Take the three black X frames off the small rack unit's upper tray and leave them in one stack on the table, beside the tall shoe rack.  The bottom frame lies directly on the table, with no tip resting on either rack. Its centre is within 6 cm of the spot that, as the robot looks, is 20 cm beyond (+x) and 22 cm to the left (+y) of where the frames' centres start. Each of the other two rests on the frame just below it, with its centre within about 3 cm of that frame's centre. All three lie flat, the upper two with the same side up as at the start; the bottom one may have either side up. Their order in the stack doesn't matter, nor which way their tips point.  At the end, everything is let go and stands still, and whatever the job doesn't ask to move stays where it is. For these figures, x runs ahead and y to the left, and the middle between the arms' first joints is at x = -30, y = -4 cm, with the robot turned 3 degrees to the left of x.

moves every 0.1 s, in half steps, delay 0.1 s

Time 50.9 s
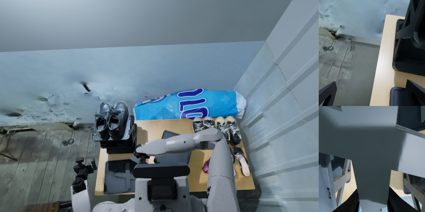C561 R469807320504599515401502513033e575744324 L371806309482562577597498524089e429775170

R442536460498480502490e448544479
R443544464500480500490e450550473
R448552461498482500490
R451554463498480500490
R452556473500480502490
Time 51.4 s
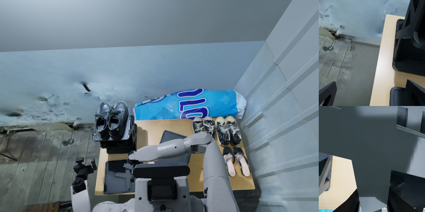C561 R457818312501599515400502496033e564753319 L371806309482562577597498524089e429775170

R456556477500480500490e468556457
R468558481500488500490e478568443
R478564476e486566442
R486562475
R488544483
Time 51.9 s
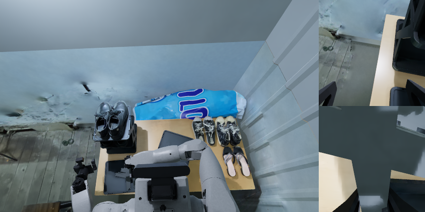C561 R451832309500599515401502488033e558763311 L371806309482562577597498524089e429775170

R487528493e492538461
R486520497e496542457
R494526483
R500530476496496498490
R497518492e497526470
